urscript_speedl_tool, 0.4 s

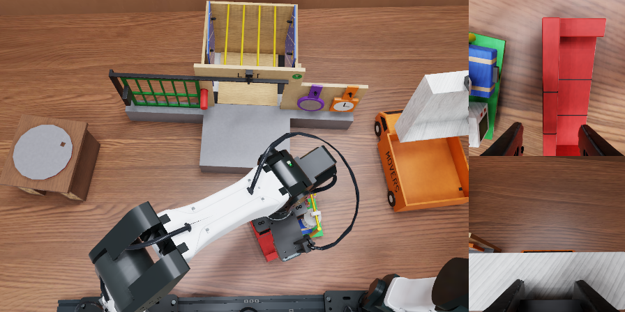R 412 589 340, -7 77 63, 99 0 11, 36. L 76 811 148, 3 100 -8, -92 0 -38, 36. Camera 893, 0 94 33, 100 0 0

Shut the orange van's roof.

speedl(in_tool([-0.109, -0.005, -0.053, 0.01, -0.05, -0.01]), a=5) # right
rq_move(160) # right
speedl(in_tool([0.000, 0.000, 0.000, 0.00, 0.00, 0.00]), a=5) # left
rq_move(156) # left
